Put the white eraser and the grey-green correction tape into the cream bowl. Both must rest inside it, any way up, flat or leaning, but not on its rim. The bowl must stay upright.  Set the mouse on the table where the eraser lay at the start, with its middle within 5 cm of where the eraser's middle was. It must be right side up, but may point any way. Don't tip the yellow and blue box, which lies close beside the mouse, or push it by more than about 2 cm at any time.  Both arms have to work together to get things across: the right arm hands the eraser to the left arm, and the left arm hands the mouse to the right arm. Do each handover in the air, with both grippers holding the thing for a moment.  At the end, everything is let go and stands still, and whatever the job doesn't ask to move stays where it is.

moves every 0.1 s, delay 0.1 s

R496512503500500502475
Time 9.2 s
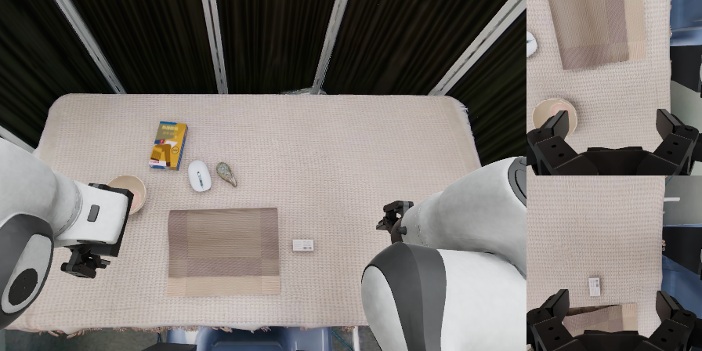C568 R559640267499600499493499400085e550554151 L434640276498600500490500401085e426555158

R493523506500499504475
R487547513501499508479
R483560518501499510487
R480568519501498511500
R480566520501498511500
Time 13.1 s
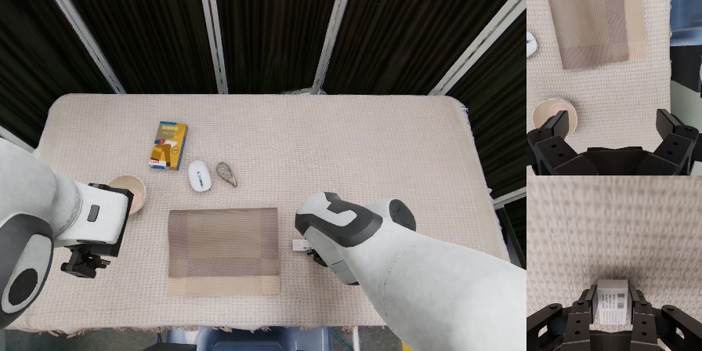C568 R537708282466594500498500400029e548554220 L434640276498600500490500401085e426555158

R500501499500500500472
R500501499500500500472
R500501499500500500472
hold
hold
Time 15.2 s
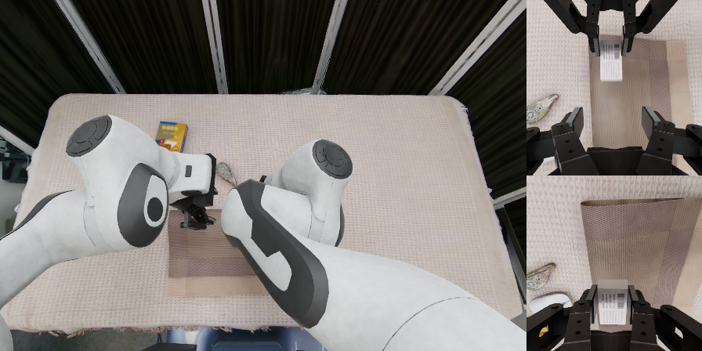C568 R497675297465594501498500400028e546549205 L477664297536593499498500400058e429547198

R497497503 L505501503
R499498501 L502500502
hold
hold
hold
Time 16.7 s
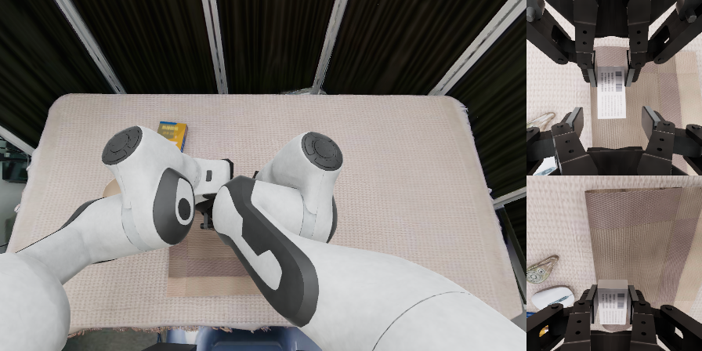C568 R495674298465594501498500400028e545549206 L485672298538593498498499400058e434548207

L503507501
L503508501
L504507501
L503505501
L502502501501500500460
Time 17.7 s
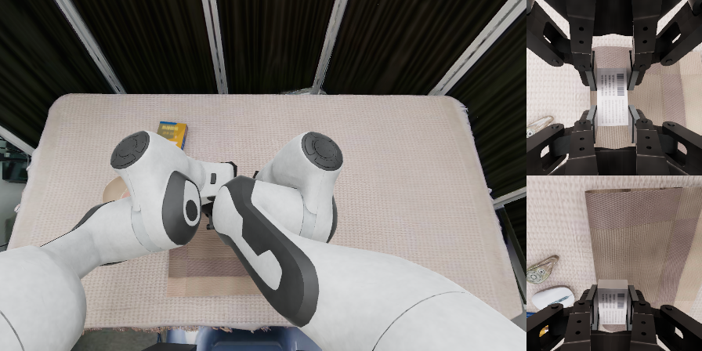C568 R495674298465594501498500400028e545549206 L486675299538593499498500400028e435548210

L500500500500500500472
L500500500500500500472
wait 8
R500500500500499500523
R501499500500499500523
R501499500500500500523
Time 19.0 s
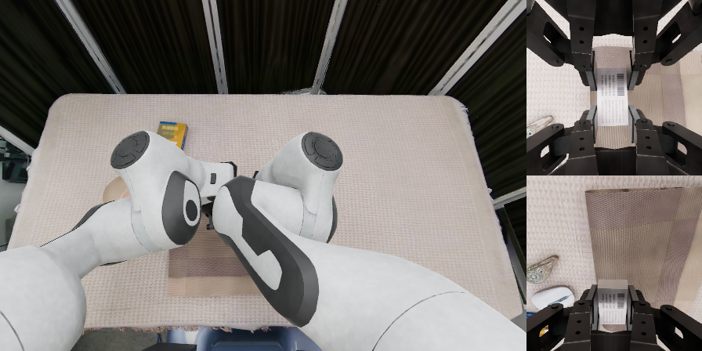C568 R495674298465594500499500400032e545549205 L486675299538593499498499400028e435548210

R501499500499501500516
R503496500500500500540 L488500501501502502490
R505491501500500499534 L477500501501504503490
R511480501500501500533 L454500504501506506490
R515474500500501500524 L440500505501508507490
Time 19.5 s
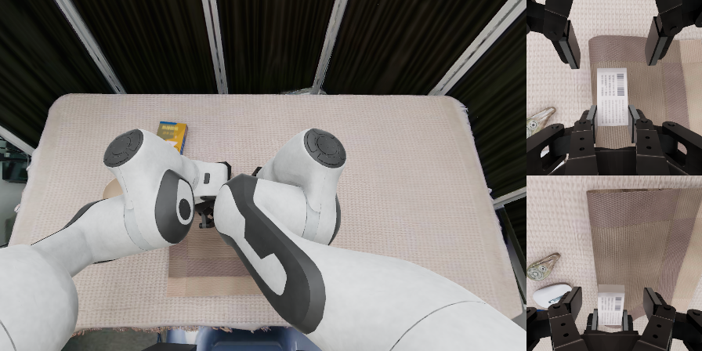C568 R496671298465594500499500400065e546549203 L480676299535594498494501400028e434548210

R524476500500500500516 L434501511502509509490
R529484499500500500507 L437502513502510508490
R533495499 L441502516501510509490
R534499500 L439503516501509508490
R534500499500500501500 L438503516501509509490
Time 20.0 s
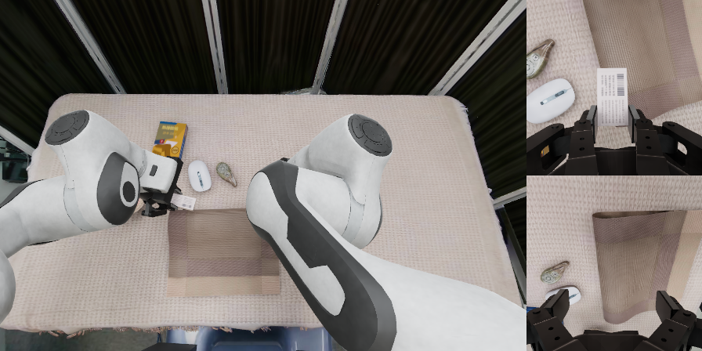C568 R509662298465594501498500400085e551547195 L447677306521598497477502403028e429548211

R534499499 L439504515502509508490
R534499499 L439508515501509509490
R533499499499500501500 L439513516501510508490
R529500499 L448517513501508508490
R526500500 L458517512502507506490
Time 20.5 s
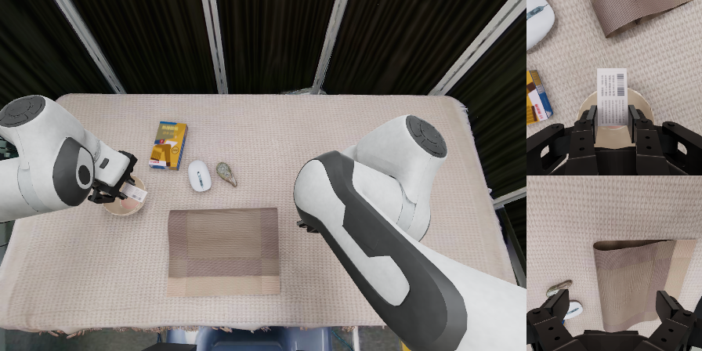C568 R526661297463593500498499400085e554547192 L416681314506600498461500408028e426551219

R516499501 L475511507502505504490
R509500500500499500500 L484507504501502503490
R504500500 L493502501
R503501501 L498500501
R502501501
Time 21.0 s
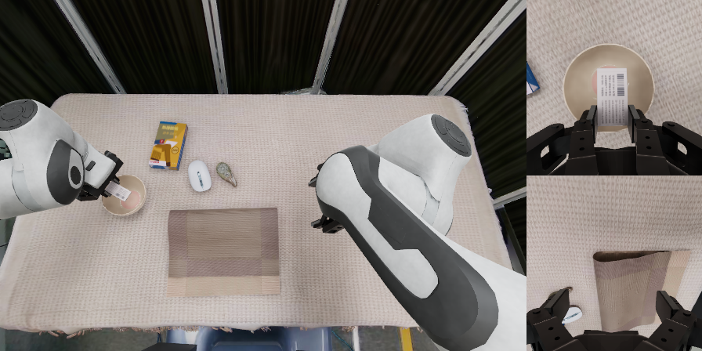C568 R532661297462593500499499400085e555547192 L405686317500600500455500411028e425553225

hold
hold
hold
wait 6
L500511501
L500523503
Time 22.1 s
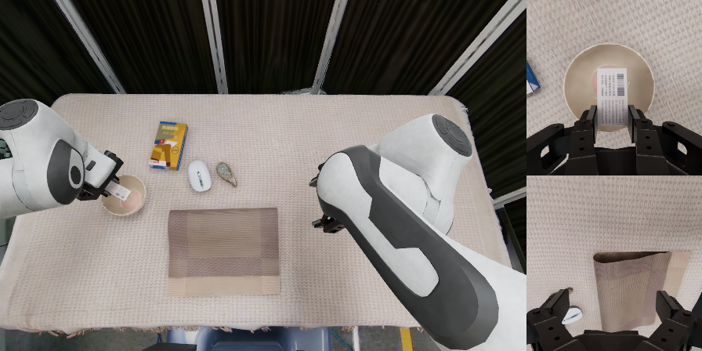C568 R532661297463593500499499400085e555547192 L405686317500600499455499411028e425553226

L500521503
L501518503
L500511502
L500516501
L500513501
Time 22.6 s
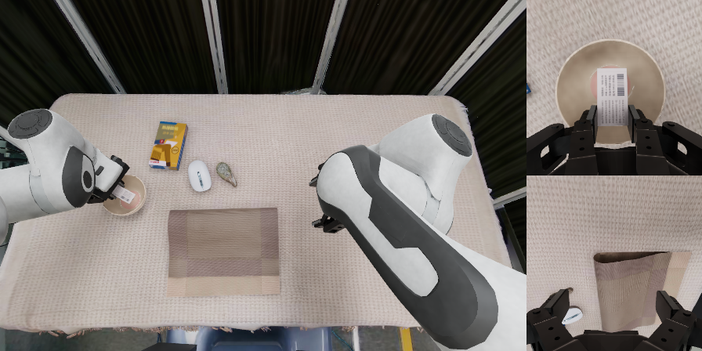C568 R532661297463593500499499400085e555547192 L405695317499600499455499411028e426556232

L501509502
L501506501
L500509500
L500510500
L501508501
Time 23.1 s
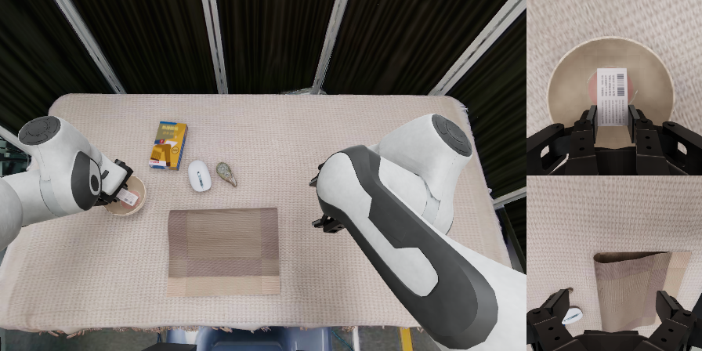C568 R532661297463593500499499400085e555547192 L405700317499600499455499411028e426558236

L501507501
L501508501
L500505501
L500502501
hold
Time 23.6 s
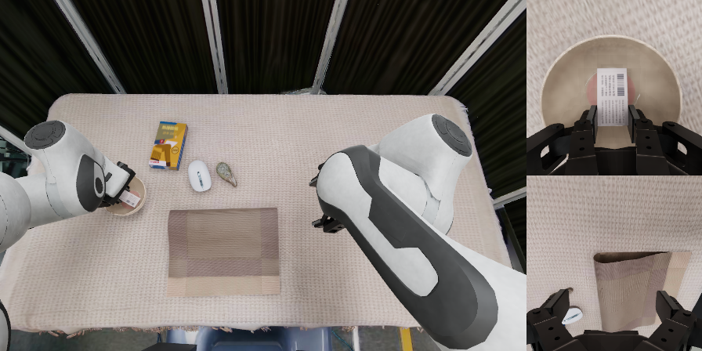C568 R532661297463593500499499400085e555547192 L405703317499600499455499411028e426559238

hold
hold
hold
hold
hold
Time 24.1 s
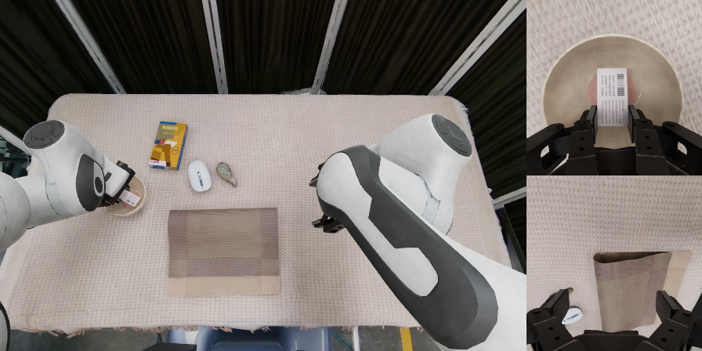C568 R532661297463593500499499400085e555547192 L405703318500600500455500411028e426559238

L500500499500500499515
L500500500500500500515
L500499500500500500515
L500498500500500500508
L500490500
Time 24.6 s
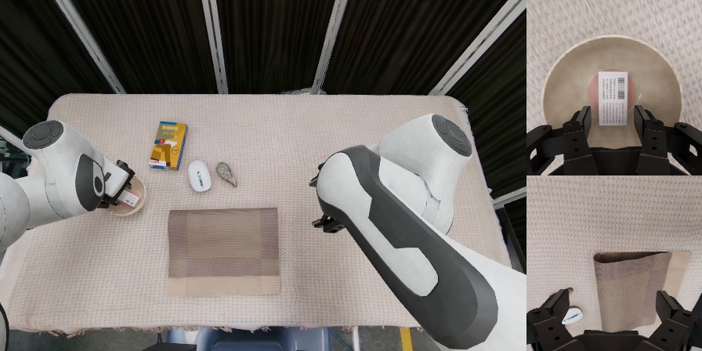C568 R532661297463593500499499400085e555547192 L405702318501600500455500411043e425559237

L499483500
L500465500
L501454499
L522458503499504501500
L541471508499507501500
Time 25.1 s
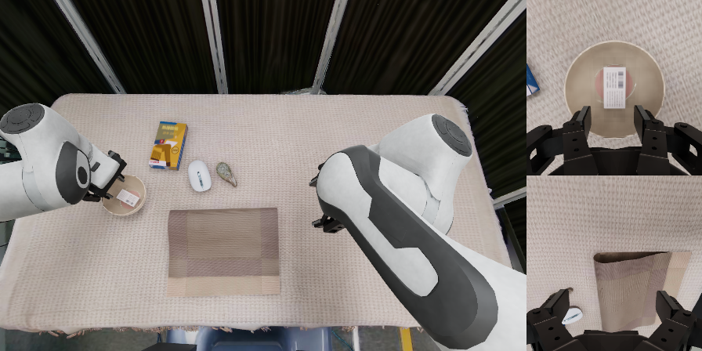C568 R532661297463593500499499400085e555547192 L407687318501600500454500411043e426555229

L559493515499509501500
L560502517500509501500
L558504517500509501500
L559503517500510501500
L560503518500510500500
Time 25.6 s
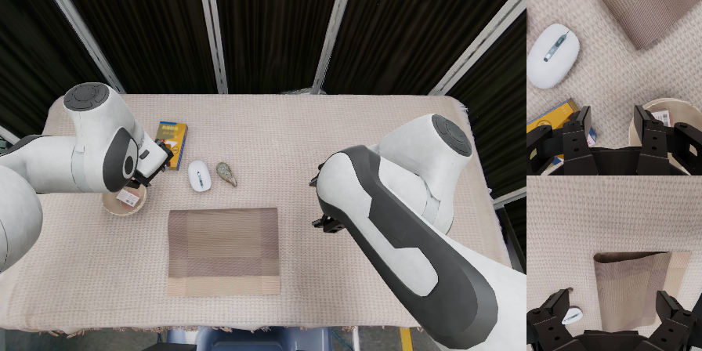C568 R532661297463593500499499400085e555547192 L436683325501600499439500420043e432554228

L559505517500510500500
L557510517500510501510
L558515516500510501510
L550518515500508501506
L541519514500507501500
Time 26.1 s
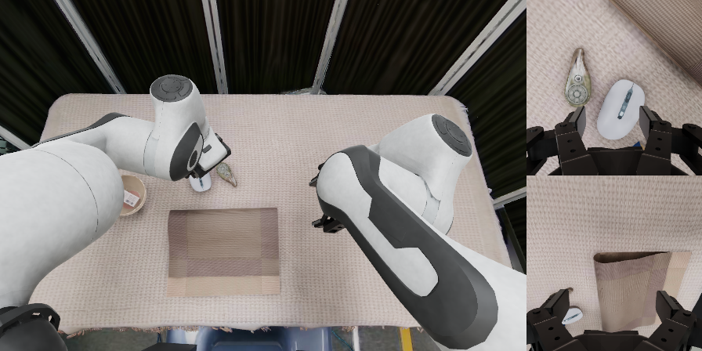C568 R532661297463593500499499400085e555547192 L468688332501600499425500434053e440560237

L523513510500505501500
L515507507
L504502503
hold
hold
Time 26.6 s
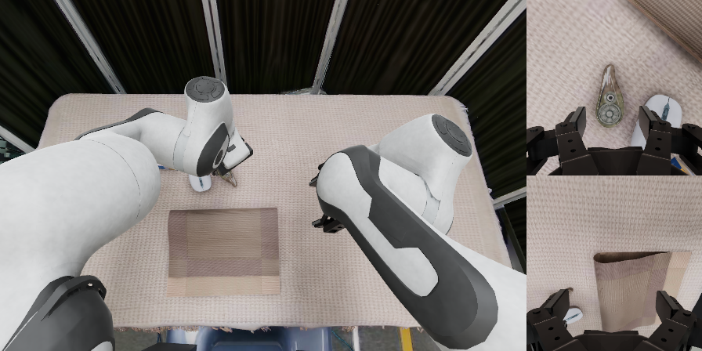C568 R532661297463593500499499400085e555547192 L478693335500600499421500438053e445565243

hold
hold
hold
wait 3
L500511501
L500522501500499500500
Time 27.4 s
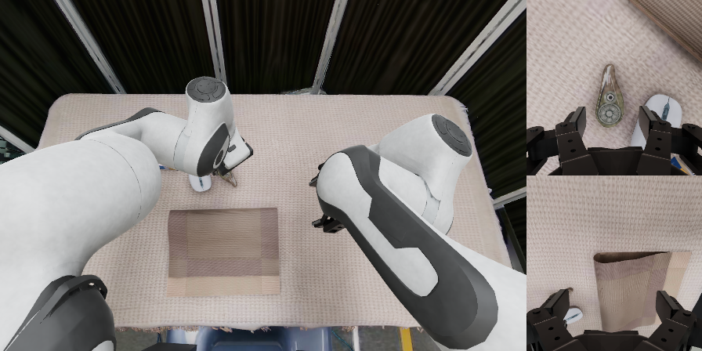C568 R532661297463593500499499400085e555547192 L478693335500600499422499438053e445566243

L500528502
L501522502
L501513502
L500506501
L500508500
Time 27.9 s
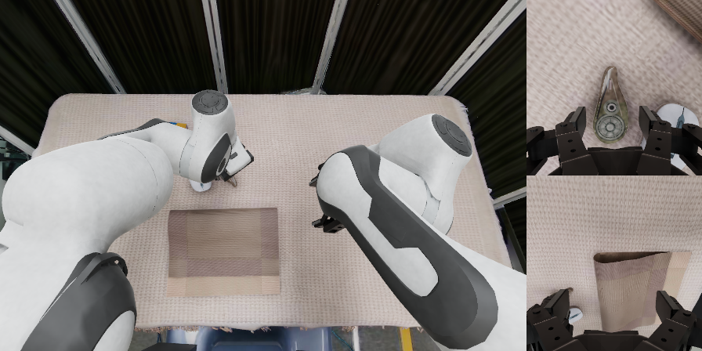C568 R532661297463593500499499400085e555547192 L478704335500600499422499437053e447570248

L500508500
L500509500
L500508501
L500506501
L500506501
